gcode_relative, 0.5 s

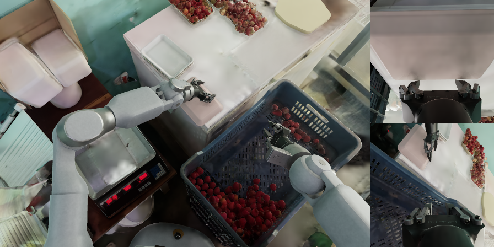R 547 -254 385, 69 23 -68, 72 -20 66, 30. L 747 -27 210, 55 -45 -70, 63 78 0, 79. Camera 156 -39 1283, 36 7 -93, 20 -98 0

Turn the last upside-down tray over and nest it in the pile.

T1 G91 G1 X0.0 Y0.0 Z0.0 A0.0 B0.0 C0.0 S30.5
T2 G91 G1 X-15.9 Y12.9 Z23.8 A0.1 B0.0 C-0.1 S79.9
